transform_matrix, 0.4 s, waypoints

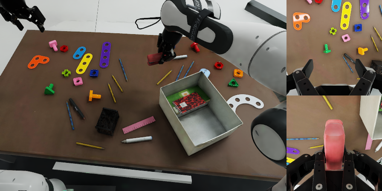R 556 -50 213, -12 29 -95, -93 -36 1, 31. L 558 464 340, 3 -1 -100, -7 -100 1, 87. Camera -8 -38 847, 51 6 -86, 9 -100 -2
right matrix: 0.344 -0.932 -0.119 0.556 -0.885 -0.363 0.291 -0.050 -0.314 0.005 -0.949 0.213; gripper: 0.031
left matrix: 0.997 -0.068 0.035 0.558 -0.068 -0.998 -0.009 0.464 0.035 0.007 -0.999 0.340; gripper: 0.087

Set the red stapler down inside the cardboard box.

right matrix: 0.708 -0.658 -0.257 0.458 -0.597 -0.752 0.281 -0.114 -0.378 -0.045 -0.925 0.208; gripper: 0.000
